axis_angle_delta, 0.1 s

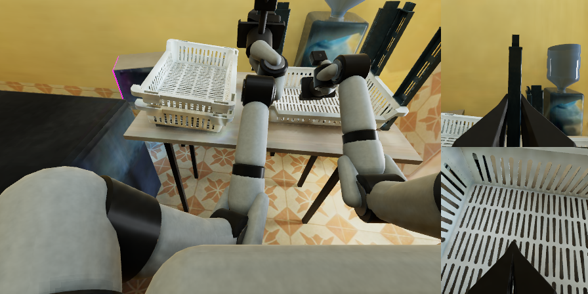R 680 -240 66, 73 0 -68, 2 -100 3, 0. L 642 -38 320, 91 -10 41, -11 -99 -2, 15. Base. Camera 64 59 429, 70 1 -71, 0 -100 -1

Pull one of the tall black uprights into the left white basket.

right position: -0.6 -0.6 1.3; rotation: -0.20 -0.98 0.06 4.7; gripper: 0.4
left position: 1.0 2.1 -0.4; rotation: 0.40 0.86 0.33 4.1; gripper: 0.0
base: 0.0 0.0 0.0
